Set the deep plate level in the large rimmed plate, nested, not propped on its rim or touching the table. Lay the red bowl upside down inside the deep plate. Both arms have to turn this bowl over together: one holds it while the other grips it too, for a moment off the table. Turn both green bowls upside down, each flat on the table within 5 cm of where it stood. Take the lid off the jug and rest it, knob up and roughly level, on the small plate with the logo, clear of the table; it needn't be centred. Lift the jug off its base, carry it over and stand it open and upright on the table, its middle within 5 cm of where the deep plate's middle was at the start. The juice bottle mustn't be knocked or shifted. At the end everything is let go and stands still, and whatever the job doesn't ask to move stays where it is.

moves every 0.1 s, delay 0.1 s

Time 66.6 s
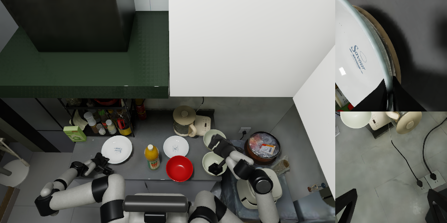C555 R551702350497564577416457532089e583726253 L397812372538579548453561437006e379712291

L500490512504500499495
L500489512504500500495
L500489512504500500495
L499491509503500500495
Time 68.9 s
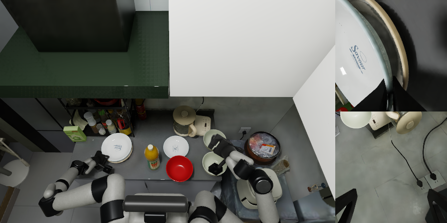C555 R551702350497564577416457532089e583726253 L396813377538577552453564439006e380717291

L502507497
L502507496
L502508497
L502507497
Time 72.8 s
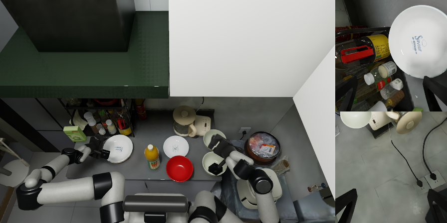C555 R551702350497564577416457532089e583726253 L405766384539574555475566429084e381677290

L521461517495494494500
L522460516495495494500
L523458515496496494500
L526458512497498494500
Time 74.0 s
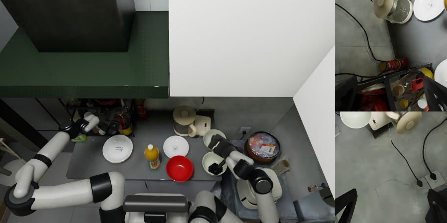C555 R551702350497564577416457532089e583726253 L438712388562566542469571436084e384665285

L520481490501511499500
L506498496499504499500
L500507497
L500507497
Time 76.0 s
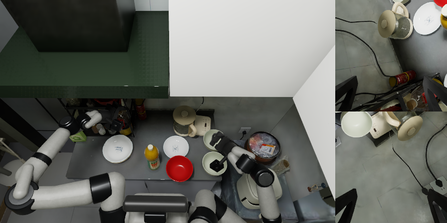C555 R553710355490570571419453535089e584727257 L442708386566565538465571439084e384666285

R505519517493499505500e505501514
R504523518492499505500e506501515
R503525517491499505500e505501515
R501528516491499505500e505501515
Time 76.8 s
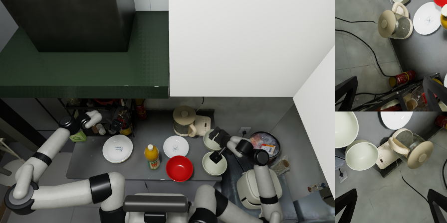C555 R552735367473584547425451545089e588729268 L442708386566565538465571439084e384666285

R490537507488497502500e504499516
R487538504488496502500e503499516
R487537501488496501500e503498516
R486537497488496501500e502498515
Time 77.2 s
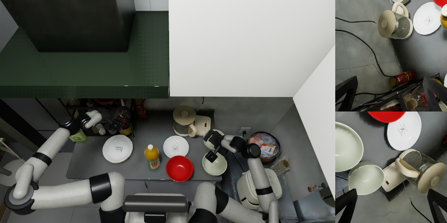C555 R546752368466590529425456549089e589729274 L442708386566565538465571439084e384666285

R485537494487495500500e502498514
R485536491487495499500e502497514
R485533489489495499500e501496512
R486531486490495499500e501496510
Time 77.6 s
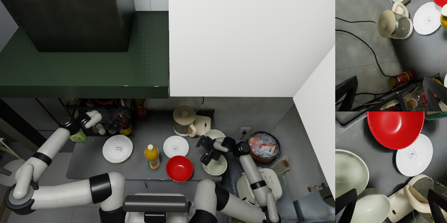C555 R537770363463593506421466550089e590728280 L442708386566565538465571439084e384666285

R487530483489495499500e501497509
R487526482490495499500e500496509
R489523482491495498500e500496508
R491522482492496497500e500496507
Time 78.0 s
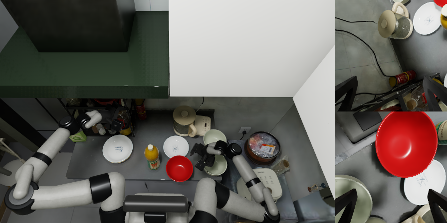C555 R531780355463592491417472549089e590728282 L442708386566565538465571439084e384666285

R493519482493496497500e500496506
R494516483494496498500e500496505
R496513486494497498500e500497505
R498510489496497498500e500497504
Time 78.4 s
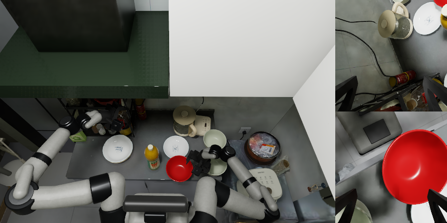C555 R527787347465591478414479547089e590727284 L442708386566565538465571439084e384666285

R499507493498498498500e500498503
R500504496e500498501
R501502498e500499501
R502501500
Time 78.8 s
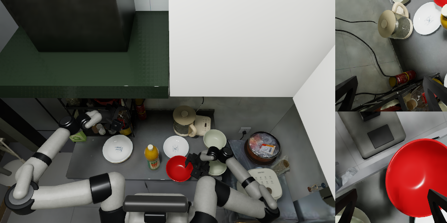C555 R527789345467591476413480546089e590726285 L442708386566565538465571439084e384666285

hold
hold
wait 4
R499512500499500500460
R498523501499500500460
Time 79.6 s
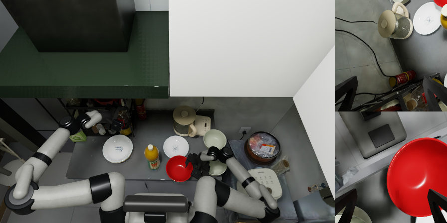C555 R528792346468592477413482546065e589728285 L442708386566565538465571439084e384666285

R495530500499500500460e491516504
R494528500500499501478e492512505
R496518503501499501494
R496513505
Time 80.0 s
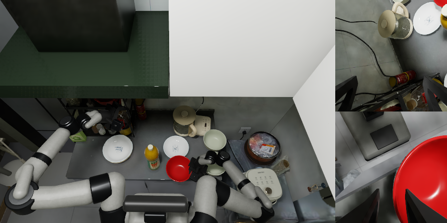C555 R527802345469592475413483546032e587732286 L442708386566565538465571439084e384666285

R494513501
R495514498e496505503
R495511498e498501504
R498507500
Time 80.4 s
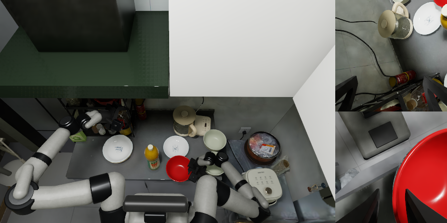C555 R525808344468591475413483546032e585735287 L442708386566565538465571439084e384666285

R499504502
R497505501
R496507500
R496507499
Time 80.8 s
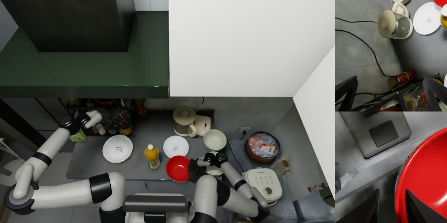C555 R526810345469592476413483546032e584736287 L442708386566565538465571439084e384666285

R495506498
R496504498
R496502498
R497501499500500501468
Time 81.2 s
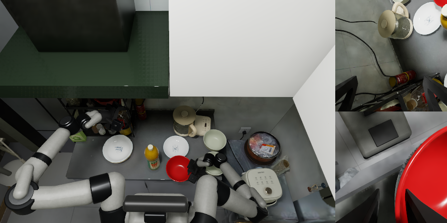C555 R526811345469592476413483546032e583737287 L442708386566565538465571439084e384666285

R497500498500500501468e501498502
R497500498499500501483e501498502
R498501498499499500494
R499501499499499500494
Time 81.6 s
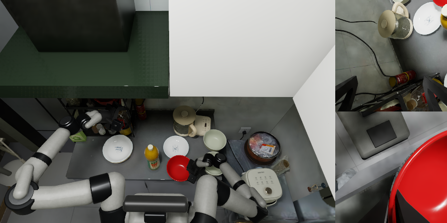C555 R524811345468592476413481546007e583737287 L442708386566565538465571439084e384666285

R500501498499500500494
R501501498
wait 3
R501486497
R502472496500499500494
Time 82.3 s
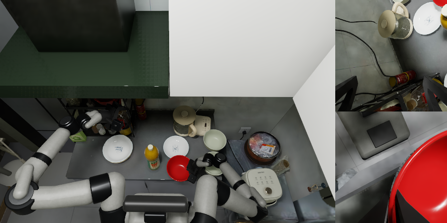C555 R525810344469592475413483546007e585734288 L442708386566565538465571439084e384666285

R500455500498502505494
R498446509495507509494
R496446515493510511494
R494450516492510512494
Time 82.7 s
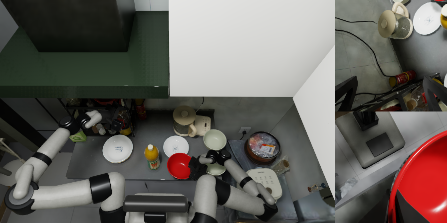C555 R523790345454583469421477556007e590723289 L442708386566565538465571439084e384666285

R493454515491510512494
R495456515490511512494
R494456514490511512494
R494457514490511512494
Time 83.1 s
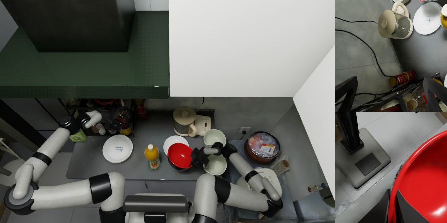C555 R521775349438570466433475570007e591716291 L442708386566565538465571439084e384666285

R493457514490510512494
R493458514490510512494
R491459514490510512494
R491460514489510512494
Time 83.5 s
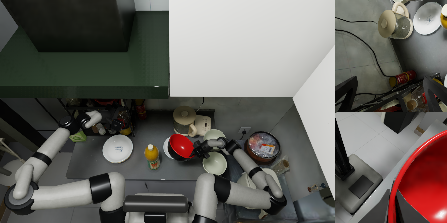C555 R518758354422552466448477582007e592711292 L442708386566565538465571439084e384666285

R489462514489509512494
R489464514488508512494
R487465514488507513494
R485466515488507513494e497499507
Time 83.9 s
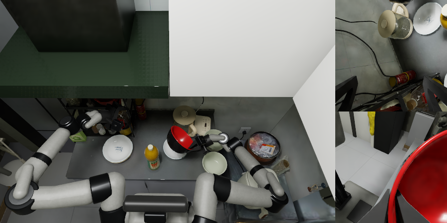C555 R514745358411532468462487592007e592709294 L442708386566565538465571439084e384666285

R483468515487506513494e496503508
R483469516487506513494
R482470516487505514494
R480474515487504514494
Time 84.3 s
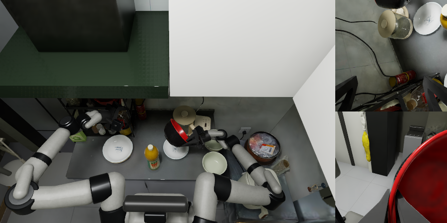C555 R507734364405505470470503595007e590713297 L442708386566565538465571439084e384666285

R479477516487503514494
R478478516486502513494
R478480515486501513494
R478481515487500514494
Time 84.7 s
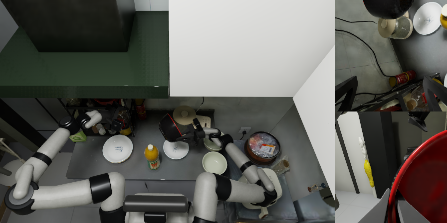C555 R501729368405485473470517594007e586720301 L442708386566565538465571439084e384666285

R477484515486499514494
R476485514486499513494
R476485514486499513494
R476485514486499514494
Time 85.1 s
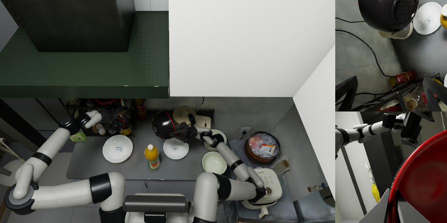C555 R492725374410463477464531588007e580728306 L442708386566565538465571439084e384666285

R476486514486499514494
R476486514486498513494
R477487514486498513494
R478487513486498513494
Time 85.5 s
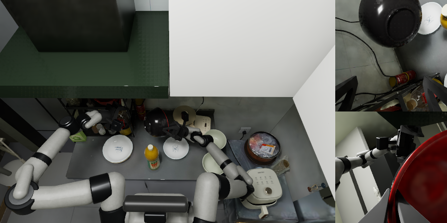C555 R482722380421441486454543578007e571736311 L442708386566565538465571439084e384666285

R486489508492499508494
R488491507493500507494
R488492509492500507494
R487491508492499508494
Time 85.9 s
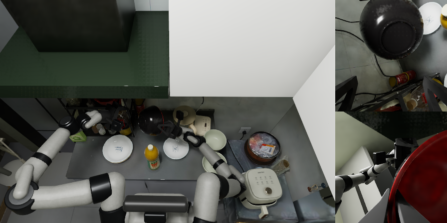C555 R478720383427432492449546573007e566740313 L442708386566565538465571439084e384666285

R489493505494499506494
R492494506495500505494
R493494506495500504494
R492493505495499504494
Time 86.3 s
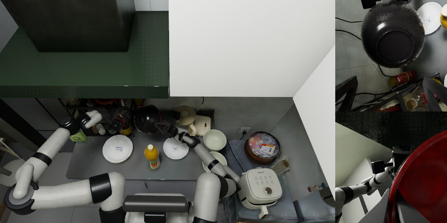C555 R475720384431427497446548569007e562743314 L442708386566565538465571439084e384666285

R492494504495499504494
R492493504495499504494
R495495503497500503494
R498496502
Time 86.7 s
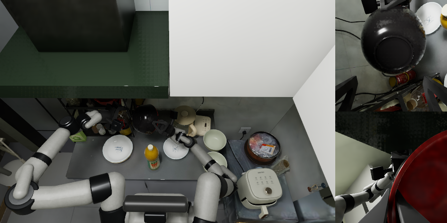C555 R472718385435424500443549565007e560744314 L442708386566565538465571439084e384666285

R499496502
R499496501
R499495501
R499496501
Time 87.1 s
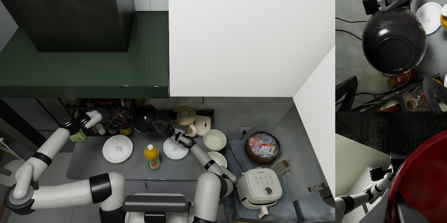C555 R472719386435424501443550565007e559744314 L442708386566565538465571439084e384666285

R499497500
R500497500
R500498500
hold
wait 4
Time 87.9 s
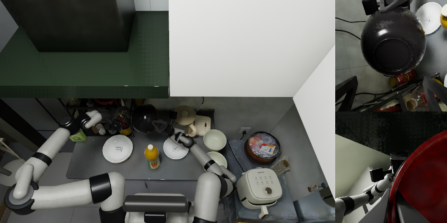C555 R472718386435424501442549565007e559744314 L442709387566565538465571439084e383668287

hold
L509509504
L516517508499501501500
L512515507
L514510503499502500500
L512510505
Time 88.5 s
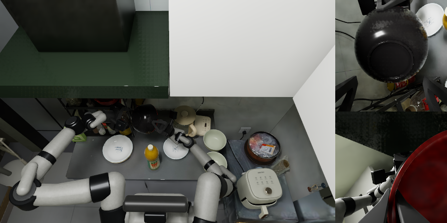C555 R472718386435424501442549565007e559744314 L446714390566566537465570438084e382674291

L513509505500502500500
L511510503
L506505503
L505504503
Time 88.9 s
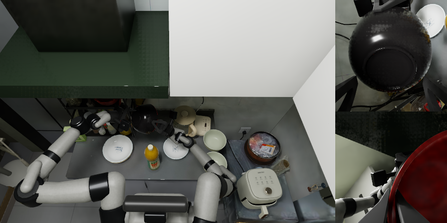C555 R472718386435424501442549565007e559744314 L450718391567565535464570438084e381678293

L505503503500500501500
L506504502
L506504501
L506504501
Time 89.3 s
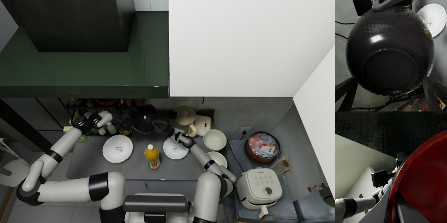C555 R472718386435424501442549565007e559744314 L451719392567566535465569437084e381681294

L505503502
L504502501
L502500500500501501460
L501499500500501501460
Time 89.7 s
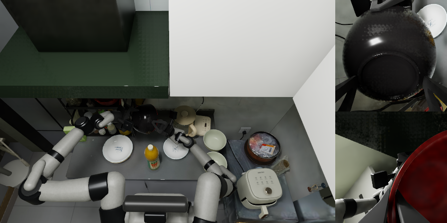C555 R472718386435424501443550565007e559744314 L452720392567566535464569438072e380682295

L502500500500501501460
L501501500500500501460
L501501499500500501460
hold
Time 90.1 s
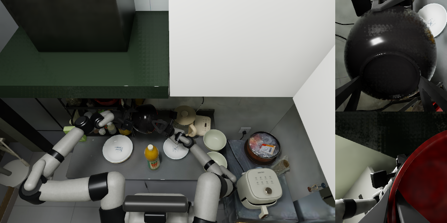C555 R472718386435424501443550565007e559744314 L452720393567566535464569438072e380683296

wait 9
R500500500500500500526
R500499500500500500526
R500500500500500500519
R500504501
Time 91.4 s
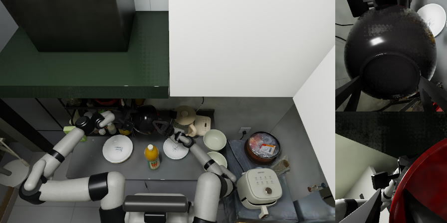C555 R472717385436423500442548565030e559744315 L453721392566567534463569438072e380683296

R501505502
R501504502
R500503501
R500502501
hold
R507508503
R514515504
R522521506
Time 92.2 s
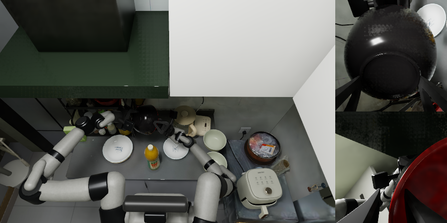C555 R474719386437422500441548565030e560744315 L453720392566567534463569438072e380683296

R526525507500500498500
R522522506
R515515503505501492500 L493504498499500502490
R512512502511502487500 L485508497497500505490
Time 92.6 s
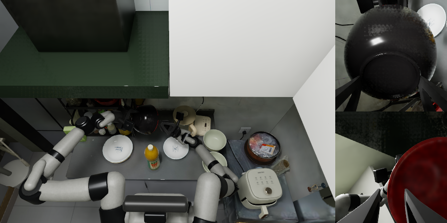C555 R482728388432427497445549567030e563742315 L451721392565568534462568437072e380681295

R514511505512503484539 L475513495496500508490
R513508506512503484539 L468516494495500509490
R508505503508502490524 L475513496496499507490
R508505503507502491506 L476513495496500507490
